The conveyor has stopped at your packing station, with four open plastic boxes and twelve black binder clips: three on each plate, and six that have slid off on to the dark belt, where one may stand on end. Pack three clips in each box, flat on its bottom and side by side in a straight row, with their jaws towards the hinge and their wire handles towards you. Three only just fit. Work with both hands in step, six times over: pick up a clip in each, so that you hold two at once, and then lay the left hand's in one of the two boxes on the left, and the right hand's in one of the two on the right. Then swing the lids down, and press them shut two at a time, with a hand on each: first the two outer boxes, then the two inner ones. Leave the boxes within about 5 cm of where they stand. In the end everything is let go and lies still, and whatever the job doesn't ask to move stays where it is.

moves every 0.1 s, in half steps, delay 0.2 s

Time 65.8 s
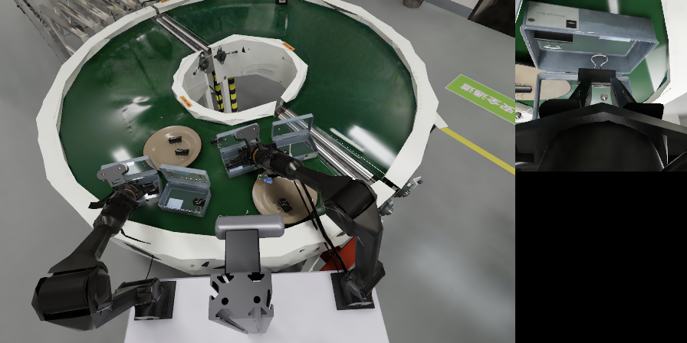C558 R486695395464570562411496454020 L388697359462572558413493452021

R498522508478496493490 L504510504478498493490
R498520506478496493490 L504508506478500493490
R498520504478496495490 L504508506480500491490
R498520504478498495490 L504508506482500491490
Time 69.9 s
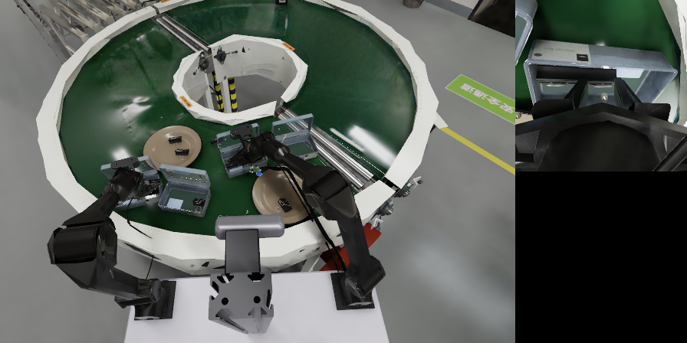C558 R483710397470588537412490453029 L390710361468590530413484453029

R513438485500506500500 L508450490498502498500
R517428479500512500500 L507442484
R521440471500524502500 L499434472500510496500
R524456465500530502500 L492430462502514494500
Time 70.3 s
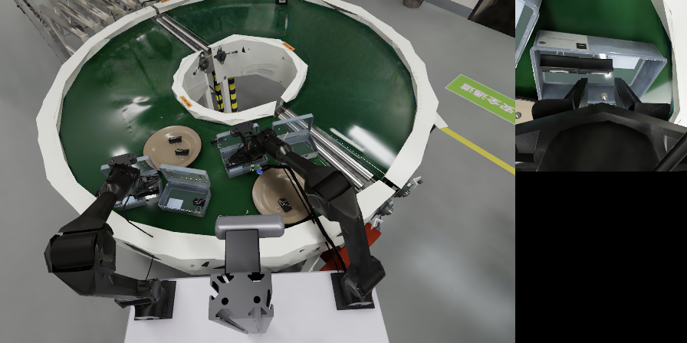C558 R484705396470588537411489455029 L390703360468590530413484453029

R521478471498526500500 L491446470502512496500
R524494467496526500500 L499442488502516496500
R528498463496530500500 L506432502504520494500
R530500465496530500500 L508432508506520494500
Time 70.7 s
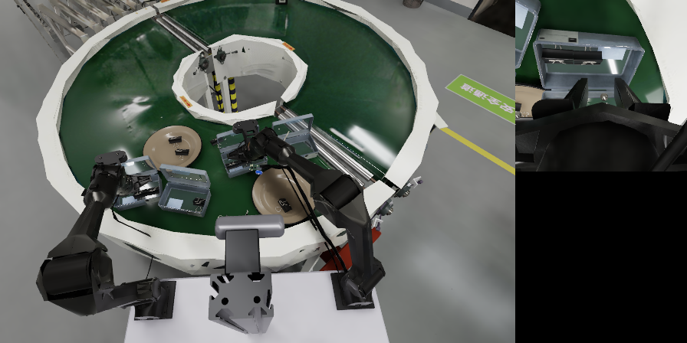C558 R486698391474587541406486469029 L389692355472590533410487458029

R528498467498530500504 L517438529504518494500
R530498465496530500500 L526446551502516494500
R532498467496530500500 L529452559502514494500
R534500463496532500500 L535464570500514494506
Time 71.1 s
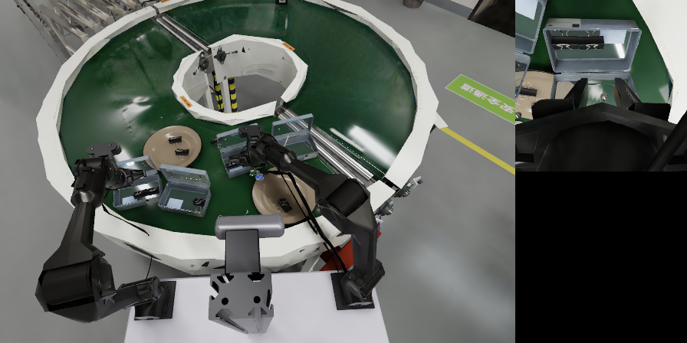C558 R489697384479588542402483486031 L390681357477590538406490467029

R540504460494532498500 L541472576500512494506
R540506462494530496500 L541478576500512494500
R542506462492530494505 L540484580502512494500
R544506460492532494505 L538486584504512494500
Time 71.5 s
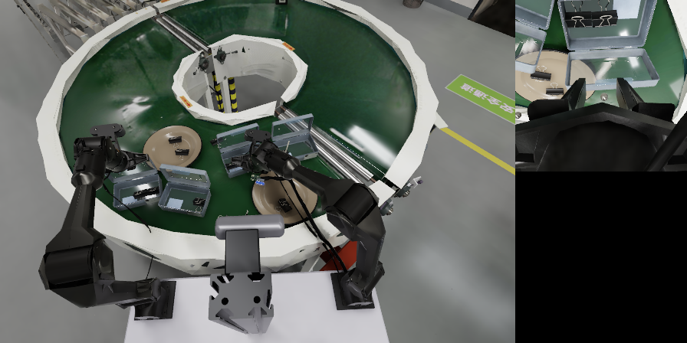C558 R492696378483589543402479505032 L394674367481590540404491474034

R544506462492530494500 L536488580506512494500
R544508460492532494500 L538496584508516494500
R546510458492532492500 L540504586508518494500
R546512460492530492500 L540506582508518494500
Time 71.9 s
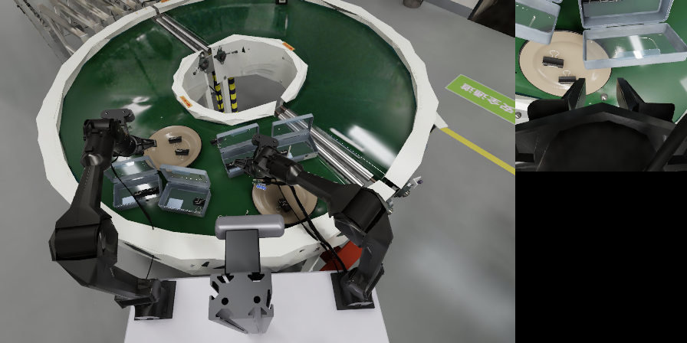C558 R495695371487590542406476523036 L399672379484590541402493479034

R548512460492532490500 L544516580510518494500
R550512460492532490500 L548522580512518493500
R552514462492532490500 L549522574512516493500
R554516462492532490500 L551528570512516493500
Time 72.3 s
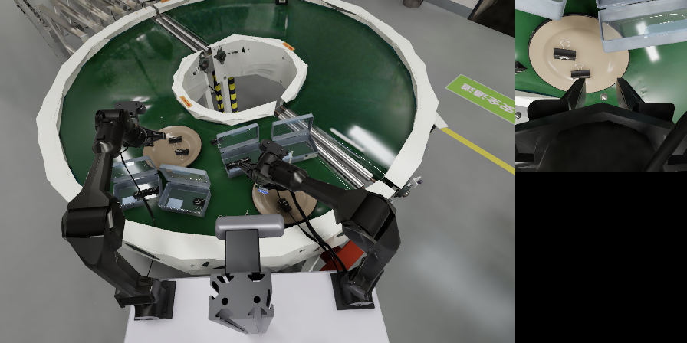C558 R499694364492591540412474541036 L404676390490590542401494488034

R556516461493532488500 L553534564514516493500
R554518462493530486500 L553532560514516493500
R556522464493530486500 L550536552514516491500
R555526470493528486500 L544536540514514491500
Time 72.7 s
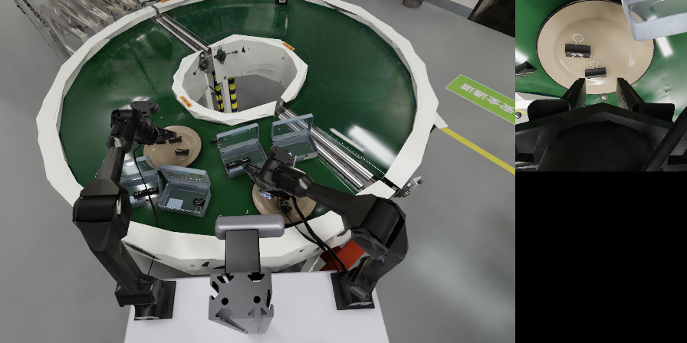C558 R503693357495593537422473557036 L410684399495590544400497496034

R555528474493526484500 L539532534514512491500
R551528478493522484500 L533522530514510493500
R549530482493518482500 L527512523512508493500
R547532486493514482500 L521506515512508493500
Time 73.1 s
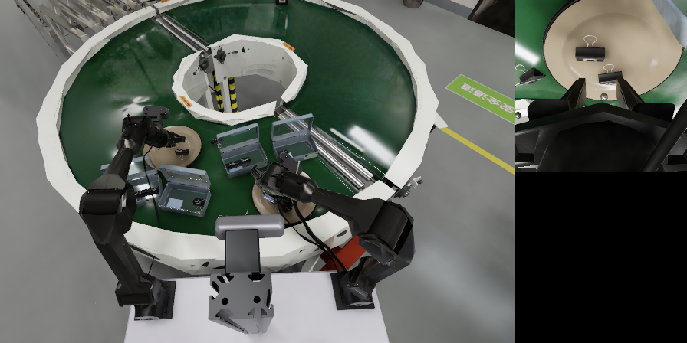C558 R506694352499594535433473569036 L415694404501589546400499503034

R545532488495510482500 L517500513512506493500
R543530490495508482500 L516498511514504493500
R538530492495508482500 L511494513514502493500
R536530494495508482500 L509492512514502493500
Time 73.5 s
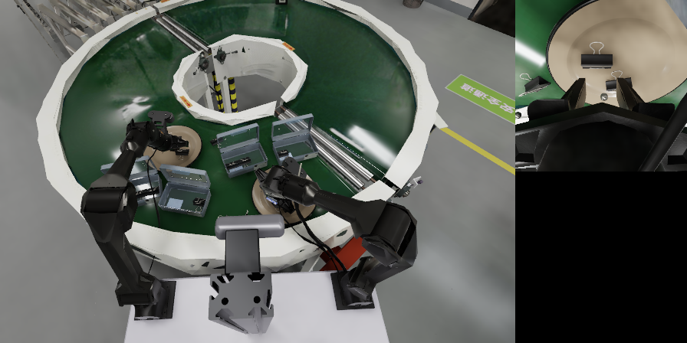C558 R509695350501594533438474574036 L417699404504589546400501507034

R536530494495508482500 L509488512514502495500
R536528494495506482500 L507484512512500495500
R534526496495504482500 L507478512512500495500
R530524495497502482500 L507474514512498495500
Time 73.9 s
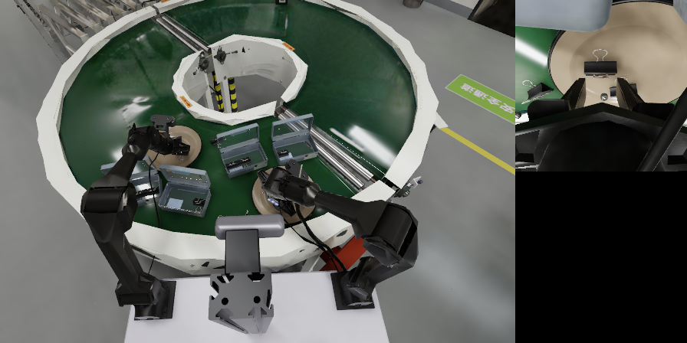C558 R510696349502595532442475577036 L418703404506588547400501510034

R528522497497500482500 L507474514512498495500
R530522497497500482500 L505472514512498495500
R530522499497498482500 L505472514512498495500
R530522499497498482500 L506474510510498494500
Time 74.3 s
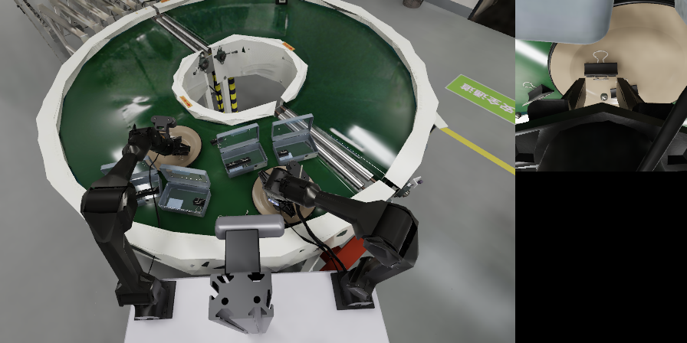C558 R511697348502595532443475578036 L418703404506588548401502510034

R526518499497498484500 L504480508506498496500
R520514499497498486500 L502488504
R514510499498500490500 L500494502
R508506498498500494500 L500496502
